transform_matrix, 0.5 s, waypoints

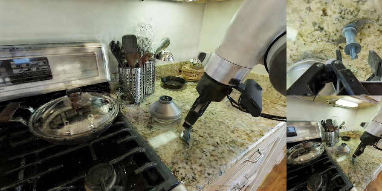R 439 207 79, 28 13 -95, -43 90 -1, 44. Camera 193 502 355, 79 -41 -46, -47 -88 0
matrix: -0.860 -0.428 0.278 0.439 -0.410 0.904 0.126 0.207 -0.305 -0.006 -0.952 0.079; gripper: 0.044

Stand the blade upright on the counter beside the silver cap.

matrix: -0.859 -0.429 0.279 0.418 -0.408 0.903 0.131 0.198 -0.308 -0.001 -0.951 0.165
